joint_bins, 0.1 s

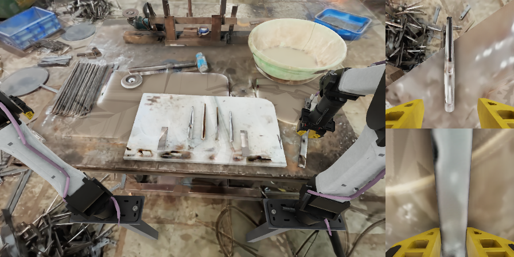R joints -17 100 57 -47 0 4, 271 -373 14, 0 0 -100, -36 -93 0, 22. L joints 53 121 103 -62 -1 -6, 264 650 84, 8 14 -99, 86 -50 0, 47. Camera -124 8 607, 57 4 -82, 3 -100 -3

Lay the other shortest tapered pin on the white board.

128 128 128 128 128 128 0 128 129 120 136 128 129 127
